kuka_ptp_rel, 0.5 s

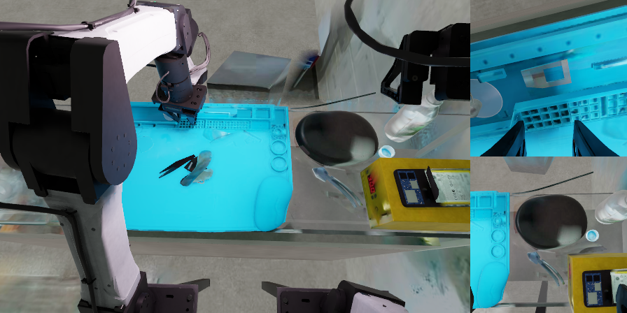R joints -13 77 98 -84 -7 -11, 275 -225 303, 46 1 -89, -1 -100 -2, 98. L joints -7 125 97 -66 0 5, 395 131 31, -7 1 -100, -21 -98 0, 35. Camera 64 5 550, 41 1 -91, 3 -100 0

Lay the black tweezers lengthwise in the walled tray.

L: PTP_REL {A1 0.17, A2 -13.83, A3 -19.86, A4 6.08, A5 0.27, A6 18.89}
L: GRIP(27.5)
